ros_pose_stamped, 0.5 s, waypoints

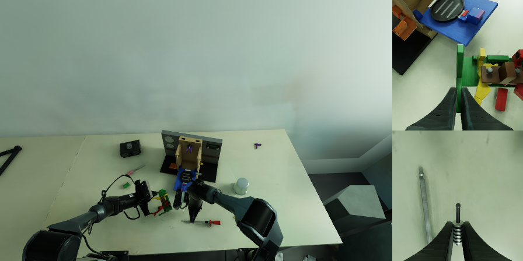R 210 -50 67, -2 3 -100, 98 -20 -3, 10. L 274 148 90, 45 -56 -70, -89 -38 -26, 6. Camera -54 -41 936, 66 -3 -75, -3 -100 1
right_pose: {position: {x: 0.2099, y: -0.0501, z: 0.0674}, orientation: {x: -0.775, y: -0.631, z: -0.002, w: 0.019}}
right_gripper: {position: 0.0100}
left_pose: {position: {x: 0.2738, y: 0.1476, z: 0.0895}, orientation: {x: 0.741, y: -0.547, z: 0.377, w: 0.100}}
left_gripper: {position: 0.0058}

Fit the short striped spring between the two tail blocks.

right_pose: {position: {x: 0.2110, y: -0.0151, z: 0.0824}, orientation: {x: -0.885, y: -0.456, z: 0.027, w: 0.092}}
right_gripper: {position: 0.0000}
left_pose: {position: {x: 0.2588, y: 0.1180, z: 0.0875}, orientation: {x: 0.695, y: -0.602, z: 0.371, w: 0.134}}
left_gripper: {position: 0.0000}
